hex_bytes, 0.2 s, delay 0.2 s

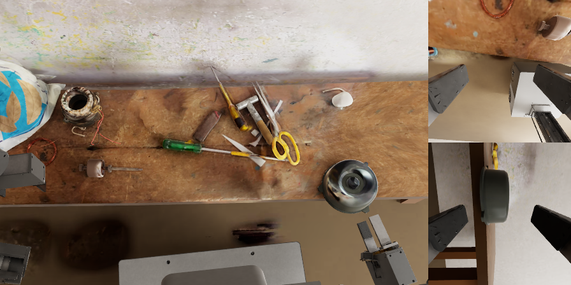R 397 1162 185, -31 0 95, 0 -100 0, 86. L -449 1037 249, -1 100 -3, 99 1 13, 86. Camera 1195, 0 94 33, 100 0 0

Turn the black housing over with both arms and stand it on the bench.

8177CAA087F48057F9000800800800800800800000
